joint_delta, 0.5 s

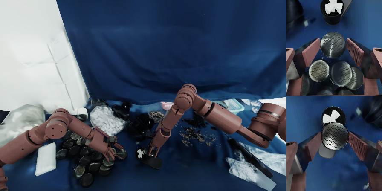R joints -35 87 50 -77 49 92 -17, 418 -37 74, 7 30 -95, 98 -22 0, 53. L joints -111 -84 131 -111 -38 80 20, 416 103 53, 3 -56 -82, -100 -5 0, 54. Torso joints 58. Base. Camera 54 -1 672, 80 -1 -60, -2 -100 -1

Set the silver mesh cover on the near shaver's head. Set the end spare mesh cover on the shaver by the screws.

R525567500601466463477494 L500500500500500500500495 B500500500
